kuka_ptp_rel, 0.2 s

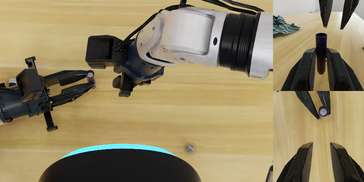R joints -86 -37 85 -5 79 56 15, 253 19 100, 3 36 -93, 100 -9 0, 22. L joints -9 35 -35 34 -43 -35 -63, 256 69 70, 33 -95 1, -95 -33 1, 13. Camera 0 1 842, 30 -1 -95, 1 -100 1

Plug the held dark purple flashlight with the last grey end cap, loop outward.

R: PTP_REL {A1 3.32, A2 -6.70, A3 1.38, A4 -8.17, A5 -1.35, A6 -1.88, A7 -2.60}
R: GRIP(24.0)
L: GRIP(0.0)
